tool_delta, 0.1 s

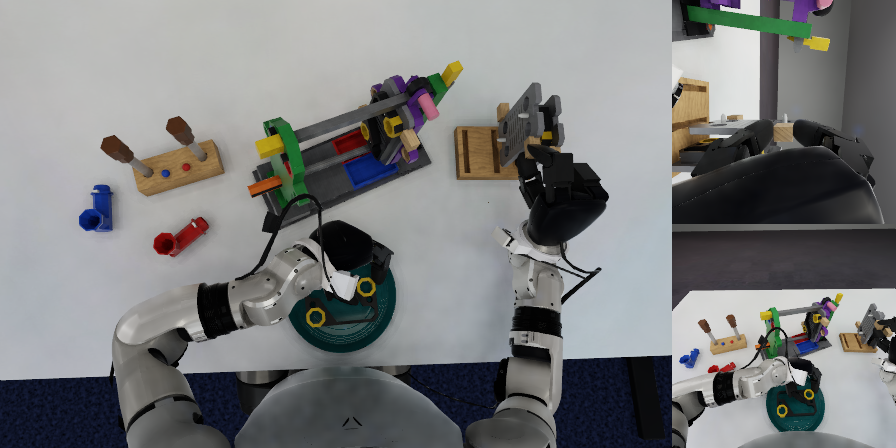R 271 533 209, -25 10 96, -3 -99 10, 17, tips -12 69 124, -12 95 121, -48 41 56. L 50 642 32, 34 76 -55, 78 10 62, 33, tips 9 56 124, 11 98 131, 47 35 55. Camera 692, 1 98 20, 100 -1 0

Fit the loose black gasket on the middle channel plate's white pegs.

R500500500500500500483t500500500i500500500 L492500489499500500483i500500500
